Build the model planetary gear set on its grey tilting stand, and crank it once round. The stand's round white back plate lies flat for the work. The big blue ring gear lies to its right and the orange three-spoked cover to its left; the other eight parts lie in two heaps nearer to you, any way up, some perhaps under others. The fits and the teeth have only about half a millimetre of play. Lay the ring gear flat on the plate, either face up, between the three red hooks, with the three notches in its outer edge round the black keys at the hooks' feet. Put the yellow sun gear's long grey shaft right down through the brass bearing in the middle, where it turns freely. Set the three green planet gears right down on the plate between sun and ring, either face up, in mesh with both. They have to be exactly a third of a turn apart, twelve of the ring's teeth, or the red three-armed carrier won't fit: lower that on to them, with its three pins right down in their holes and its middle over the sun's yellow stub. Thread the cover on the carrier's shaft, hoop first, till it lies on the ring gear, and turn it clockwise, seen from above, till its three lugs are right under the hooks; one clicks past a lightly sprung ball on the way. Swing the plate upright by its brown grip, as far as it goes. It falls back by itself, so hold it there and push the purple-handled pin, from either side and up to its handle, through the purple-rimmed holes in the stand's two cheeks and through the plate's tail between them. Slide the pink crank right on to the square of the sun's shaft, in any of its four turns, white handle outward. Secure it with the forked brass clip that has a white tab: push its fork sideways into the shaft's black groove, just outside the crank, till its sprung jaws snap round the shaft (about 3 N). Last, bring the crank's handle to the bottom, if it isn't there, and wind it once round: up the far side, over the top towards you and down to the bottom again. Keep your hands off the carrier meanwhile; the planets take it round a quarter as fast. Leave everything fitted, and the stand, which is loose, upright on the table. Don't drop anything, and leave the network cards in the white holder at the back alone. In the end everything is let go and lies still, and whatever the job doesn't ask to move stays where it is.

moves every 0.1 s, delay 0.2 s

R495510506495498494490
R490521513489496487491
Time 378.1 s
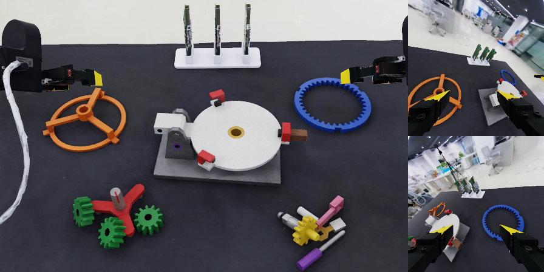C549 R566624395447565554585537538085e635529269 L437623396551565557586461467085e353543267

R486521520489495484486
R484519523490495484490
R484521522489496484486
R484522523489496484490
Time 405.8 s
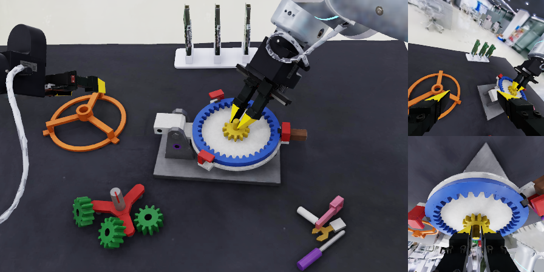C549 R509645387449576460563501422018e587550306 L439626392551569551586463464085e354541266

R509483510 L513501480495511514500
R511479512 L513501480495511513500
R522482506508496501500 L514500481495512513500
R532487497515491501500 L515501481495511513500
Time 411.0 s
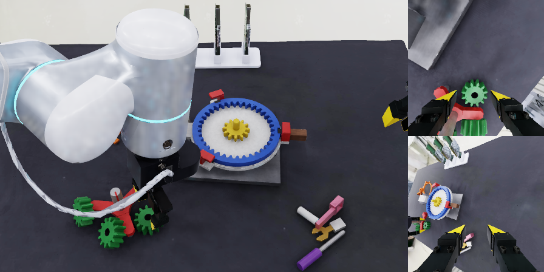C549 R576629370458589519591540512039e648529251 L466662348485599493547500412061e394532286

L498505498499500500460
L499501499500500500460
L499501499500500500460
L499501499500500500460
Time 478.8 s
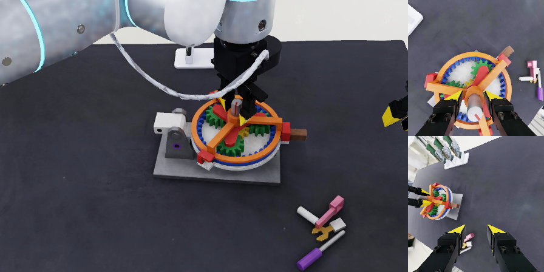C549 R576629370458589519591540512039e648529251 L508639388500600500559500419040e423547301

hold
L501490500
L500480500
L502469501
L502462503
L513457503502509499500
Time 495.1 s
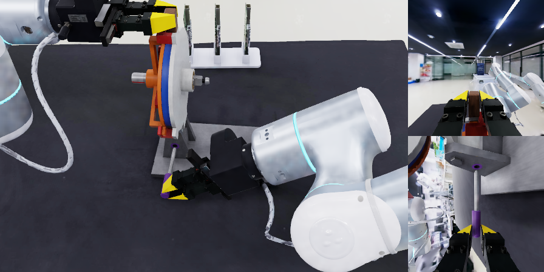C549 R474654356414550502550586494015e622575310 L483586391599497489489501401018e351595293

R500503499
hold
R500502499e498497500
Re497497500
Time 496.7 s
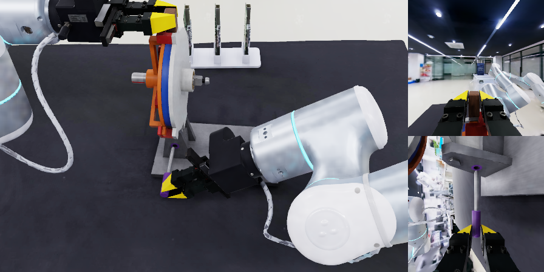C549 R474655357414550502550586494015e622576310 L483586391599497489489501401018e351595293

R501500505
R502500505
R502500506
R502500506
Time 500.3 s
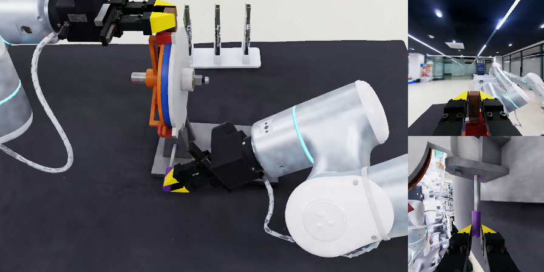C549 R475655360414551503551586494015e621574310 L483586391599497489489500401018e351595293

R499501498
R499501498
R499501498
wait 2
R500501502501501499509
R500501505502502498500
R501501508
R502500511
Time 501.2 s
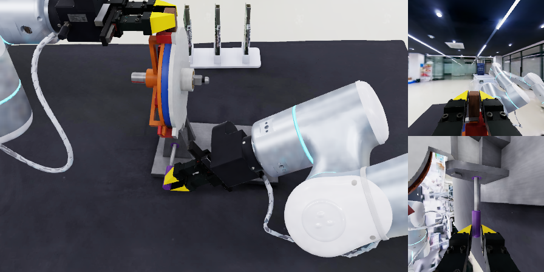C549 R475655360414551504551586494015e621574310 L483586391599497489489500401018e351595293

R503499517
R503499520
R503499519
R502499517
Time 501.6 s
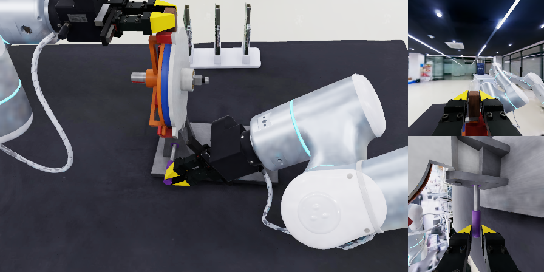C549 R475655364415553505552585494016e620573310 L483586391599497489489500401018e351595293

R502499512
R501499509
R501500509
R501500510
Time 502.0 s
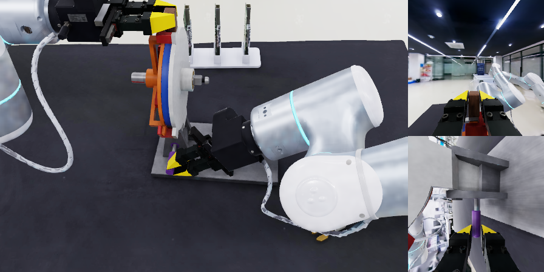C549 R476655369415553505552585494016e621576311 L483586391599497489489500401018e351595293

R502499510
R501499508
R501499507
R501500507
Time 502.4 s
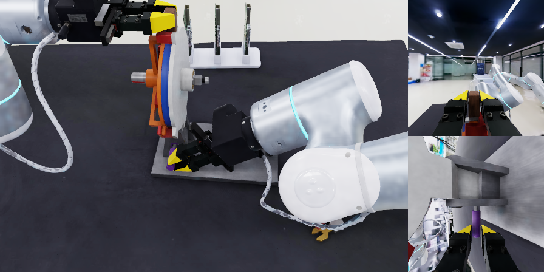C549 R476655372415553505552585494016e621578311 L483586391599497489489500401018e351595293

R501500507
R501500506
R501500503
hold
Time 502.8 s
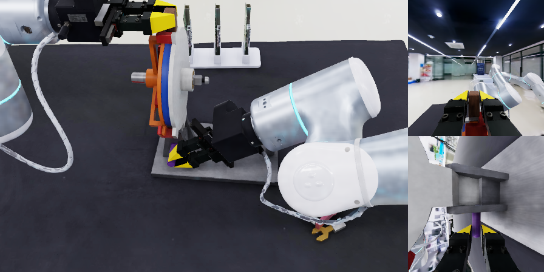C549 R477655374415552505552585494016e621579312 L483586391599497489489500401018e351595293

hold
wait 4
R501500501500500500514 L500500500500500500514
R501500501500500500506 L500500500500500500508
L500500500500500500505
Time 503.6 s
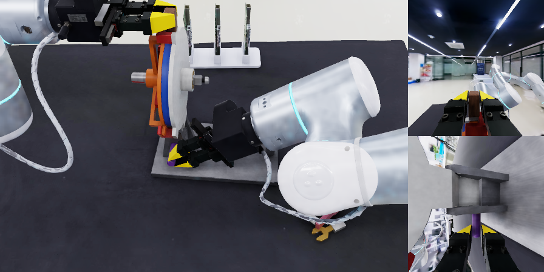C549 R477655375415552505552585494018e621579312 L483586391599497489489500401018e351595293

hold
hold
hold
hold
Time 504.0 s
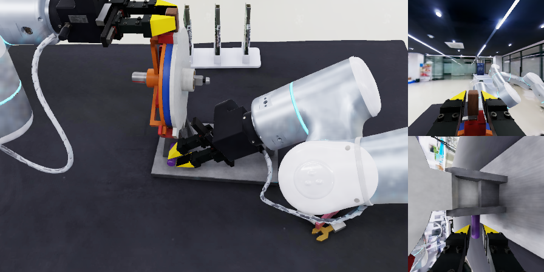C549 R477655375415552505552585494022e622579311 L483586391599497488488500401026e351595293

R505496499 L491499502
R510493499 L483500503
R517489500 L473500505
R521487500 L468501507
R528491495500496494506 L470508503495494505500
R533496491500490488505 L475514499489489509500
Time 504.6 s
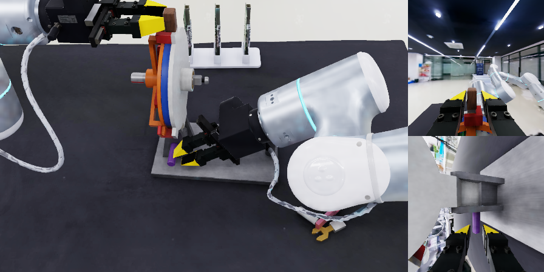C549 R481653374415553505552585495022e625578309 L478586391599497487487500401026e348594291

R536493494501489486509 L479517490488489511500
R536490498501489486507 L481518486488490511500
R535490498501489485511 L480519487488489511500
R533489499502489486507 L480520487488489511500
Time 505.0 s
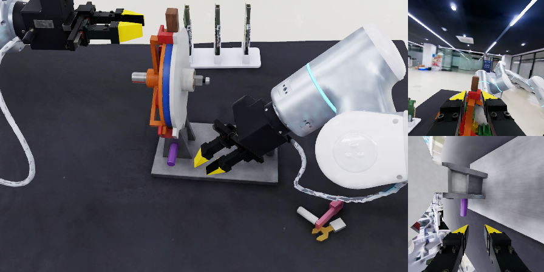C549 R493654368426567491567575502031e632571304 L469591391600507501502485401026e342587283

R532491498502489486510 L480520486487489511505
R532493497501489485507e495476491 L480519487487489511505
R532494496501488485510e492476493 L480519488488489512500
R531493496501489485507 L480519489488489512500
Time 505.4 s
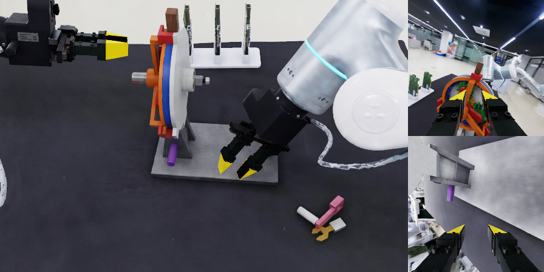C549 R504653364442579480578561514042e634565301 L462597388597520513519470406027e338576274

R531494496501489485510 L481518489488489512500
R531495495501488485507 L481517489488489512500
R530496495501488485510 L481517489488489512500
R530496494501488486507 L481517490489489512500
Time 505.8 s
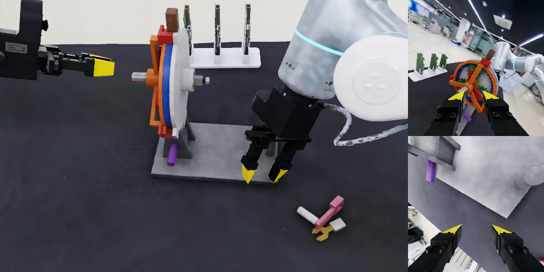C549 R520653359469590470586540531056e630557298 L454606384588540524542456420029e338560265

R529496493500488485510 L480516491489490511505
R530497492500488485508 L480516491488490511505
R528497493501487485511 L479516493488489511500
R529498490500487485507e484484496 L478514494489488511500
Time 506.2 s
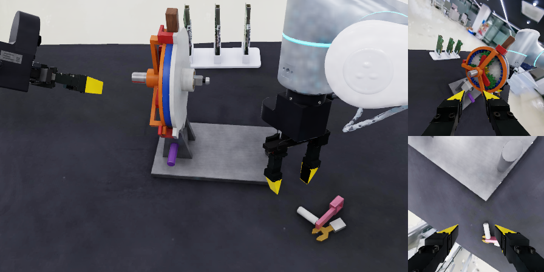C549 R533652355495594466586521547068e626552297 L447614380577558528560450437033e342549259

R529499489500487485510e484484496 L478514494489489511500
R529499490500488485507 L480513494490490511500
R517499493500493490500 L486506499494493507500
R505500497500498496500 L488505499495494506505
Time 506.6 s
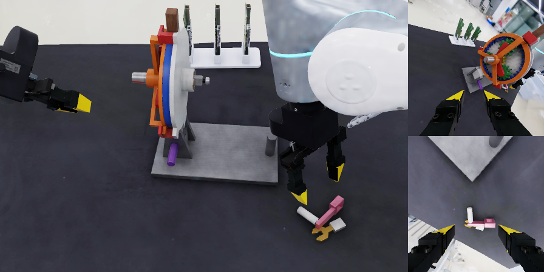C549 R546652352521592467578504562081e621547297 L440621376563573527576451458034e346542256

L486508496493493507505
L487507497493494506500
L491501501497496503500
L493501501498496503500
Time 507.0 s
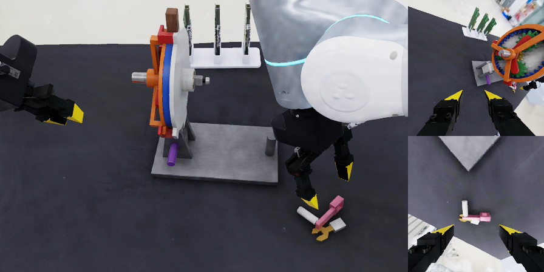C549 R549651351528591468576500565083e619546296 L435625374553582524584454470038e348539255

L493504498496496504500
L494503498497497504500
L494501501498497503500
L495502499497498502500
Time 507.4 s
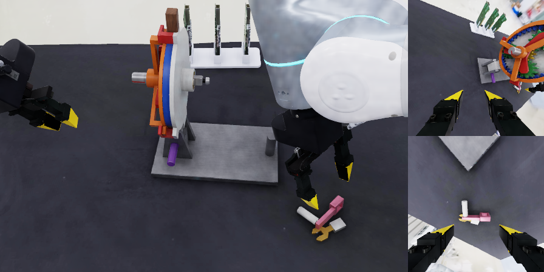C549 R549652351528590468576500566083e619546296 L432627374547585522588457478038e349538255

L495502500497497502500
L495502500498497502500
L497502499498498502500
hold
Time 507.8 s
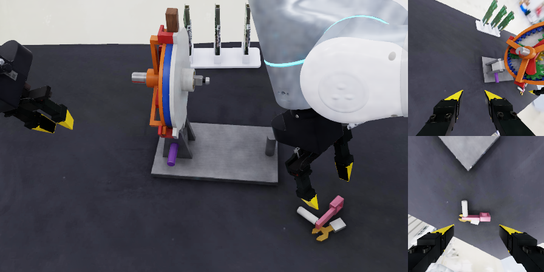C549 R549652351528590468576500565083e619546296 L430628373544588520590459483038e350537255

hold
hold
hold
hold
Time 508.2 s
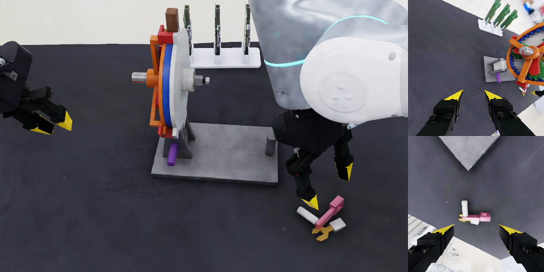C549 R549652351528590468576500565083e619546297 L429629373542588520590460485038e350537255

R498514501502499500500
R496528503503499499500
R502534496
R507534492
R508525492
R507519493
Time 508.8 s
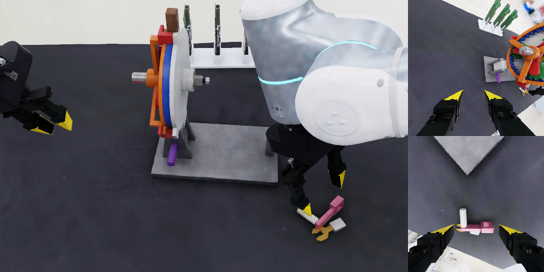C549 R547660351529591471575497566083e618548298 L429629373542589520591460485038e350537255

R504510497500500500460
R503504499500500500460
R501501500500500500460
R501501500500500500460
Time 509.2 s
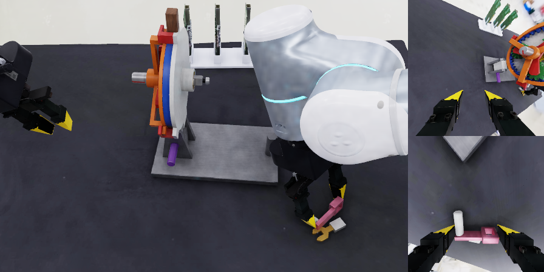C549 R549666349529591471575497566076e619550299 L429629373542589520591460485038e350537255

R501501500500500500460
R501495500
R501488500
R500478501
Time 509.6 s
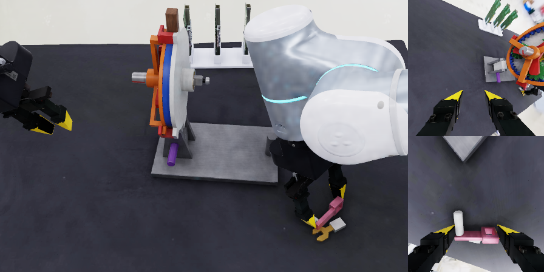C549 R549666349530591471575497566075e619549299 L429629373542589520591460485038e350537255

R498470503
R497477505e498488492
R497488505e497491495
R500496503
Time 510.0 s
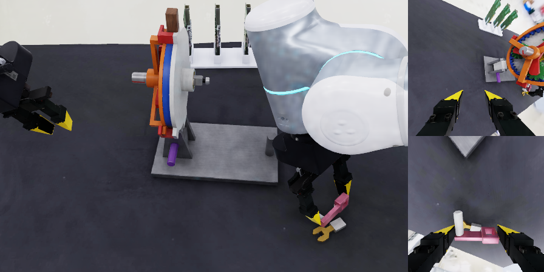C549 R550660348530590470575497566075e620547297 L429629373542589520591460485038e350537255

R501498502
R500498501
R500498501
hold
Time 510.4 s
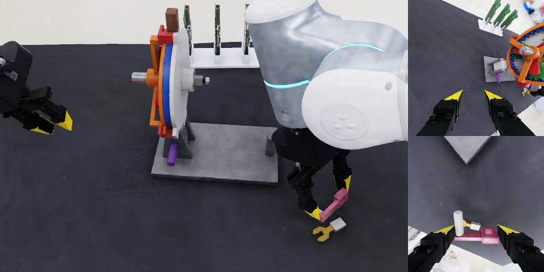C549 R550658349530591471575497566075e619546296 L429629373542589520591460485038e350537255

hold
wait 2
R494495506500508499490
R489491511500516497490
R485488518500519497490
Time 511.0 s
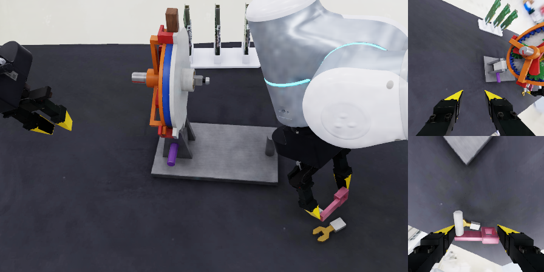C549 R549658349529591470576497564075e619545296 L429629373542589520591460485038e350537255

R483488518500519497490
R484488519501519497490
R484488518501519497490
R484488517500519497490
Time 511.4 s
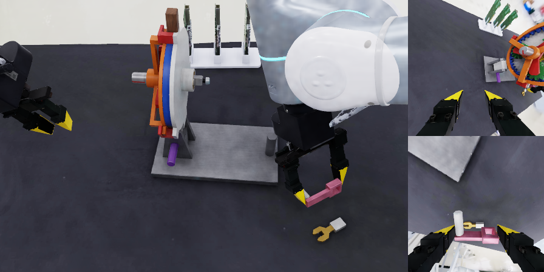C549 R545653353524589462591493541075e612546299 L429629373542589520591460485038e350537255

R484489518500519496490
R485489519501519496490
R485489518501518497490
R485488517500518497490e479499503
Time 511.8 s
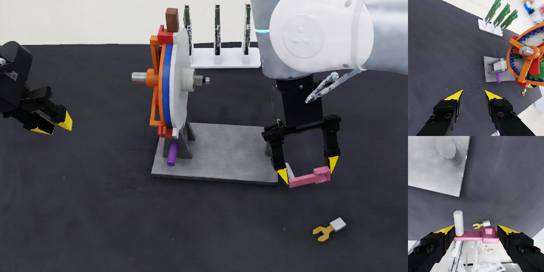C549 R539648359517588456598488514075e606546301 L429629373542589520591460485038e350537255

R485489517500519497490e479499503
R486489519501519496490
R486488518501519496490
R486488517501519497490
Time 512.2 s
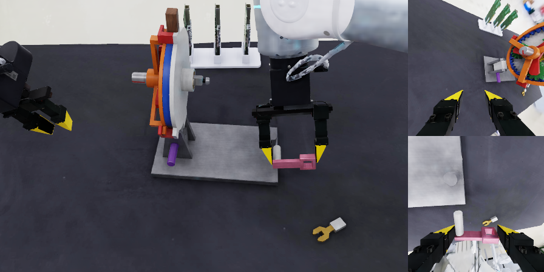C549 R533644364508587452598484487075e599546302 L429629373542589520591460485038e350537255

R486489517500518497490
R486489516500518497490
R485490517501519497490
R486489516501519497490
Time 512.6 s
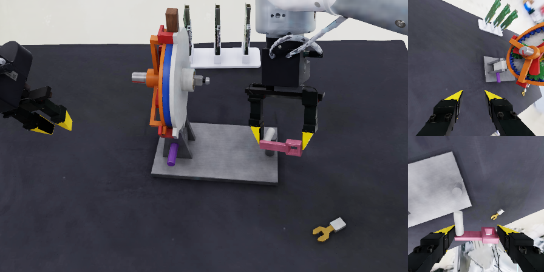C549 R527639370499587451589479460075e595547303 L429629373542589520591460485038e350537255

R487488517500519497490
R486489517500518497490
R486489517501518497490
R486489515501519496490
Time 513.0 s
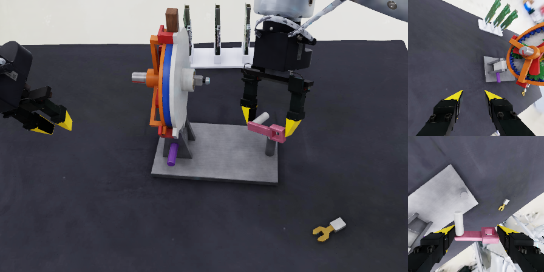C549 R522634376489587452573475437075e591547304 L429629373542589520591460485038e350537255

R486489515500519496490
R486489515500518497490
R486489516501518497490
R487489515501518497490
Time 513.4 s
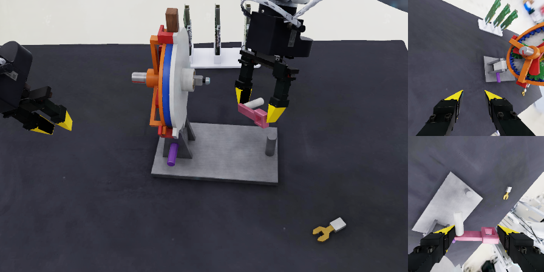C549 R516630381481588457551471419075e588547304 L429629373542589520591460485038e350537255

R487488514500518497490
R487489514500518497490
R486489516501518497490e487494496
R486489514501518496490e486494495
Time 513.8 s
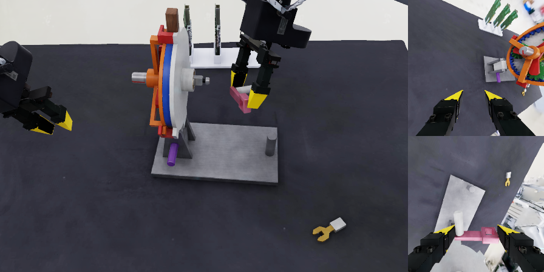C549 R511625387473589463526469408075e586546303 L429629373542589520591460485038e350537255

R487489515501519495490
R489492509500512498490
R492497504500505499490
R494500503500504499490
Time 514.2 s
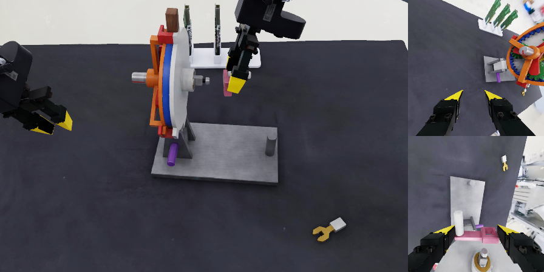C549 R505620393469590471499469405075e582544302 L429629373542589520591460485038e350537255

R493500502500504499490
R493500502500505499490
R494501501500504499490
R497502500
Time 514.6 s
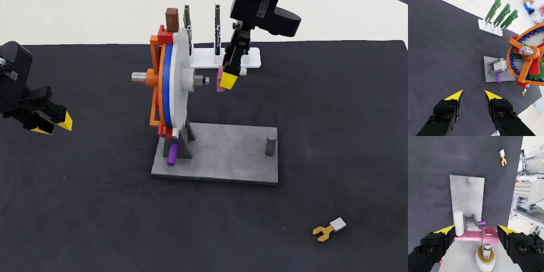C549 R503619394467591473492469405075e581544301 L429629373542589520591460485038e350537255

R499502499
R500502499
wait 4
R497501500
R494501500
R492500501501500501490
R492499501
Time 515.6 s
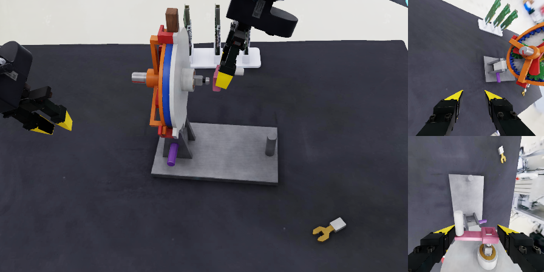C549 R501620394468591474490469406075e580543301 L429629373542589520591460485038e350537255

R493499500
R492499500
R492499500
R492499500501500501490
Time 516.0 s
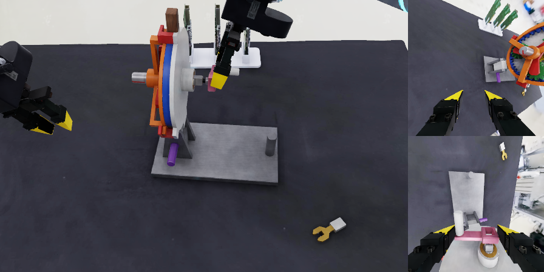C549 R499620395467591475489470405075e579544301 L429629373542589520591460485038e350537255

R493500499
R493500499
R495500499
R494500499
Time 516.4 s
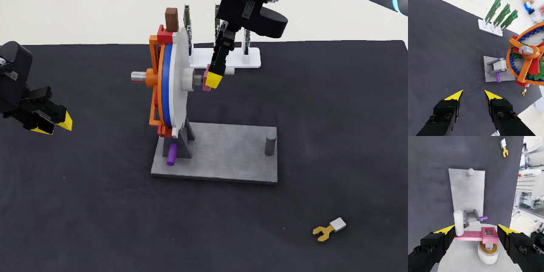C549 R497620395466591476489471405075e578544301 L429629373542589520591460485038e350537255

R494499499
R494499499
R496500499
R497500499
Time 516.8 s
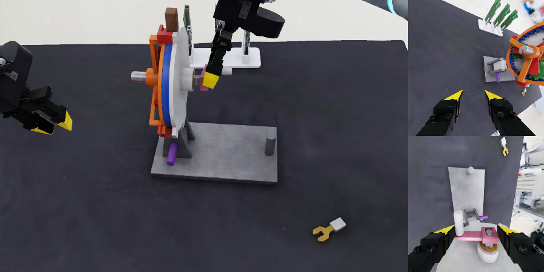C549 R496620395466591476489471405075e577544301 L429629373542589520591460485038e350537255

R497500499
R498500499
R498500499
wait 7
R498500500
R496500501
R495501501
R495501501
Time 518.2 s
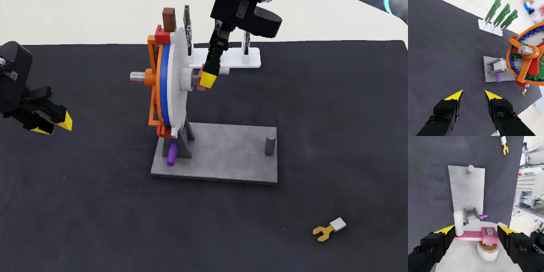C549 R495619395466591476490471405075e576545302 L429629373542589520591460485038e350537255

R496501501
R496501501
R497501501
hold
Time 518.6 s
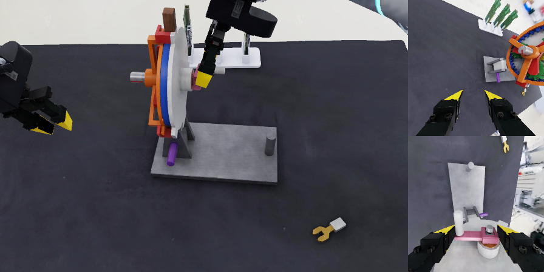C549 R493619395466591476490471405075e575546302 L429629373542589520591460485038e350537255

hold
hold
hold
R500501500500500500514
R500501500500500500508
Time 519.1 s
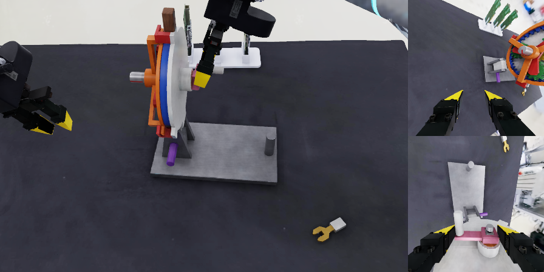C549 R492620396466591475490471405075e574546302 L429629373542589520591460485038e350537255

R500501500500500500506
R501500502
R502499502
R502499502
